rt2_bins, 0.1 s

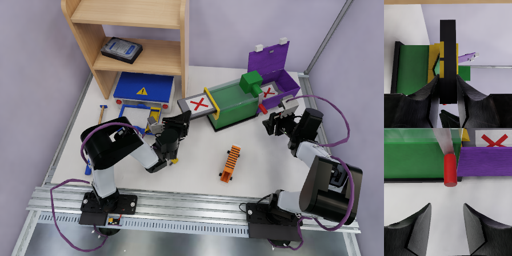R 352 -301 119, 83 41 -38, 45 -90 1, 45. L 337 39 146, 100 -9 -4, 4 -2 100, 20. Camera -180 0 888, 52 2 -85, 6 -100 2

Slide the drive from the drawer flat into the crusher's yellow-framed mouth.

0 128 128 128 128 128 128 123 128 128 128 128 128 128 255
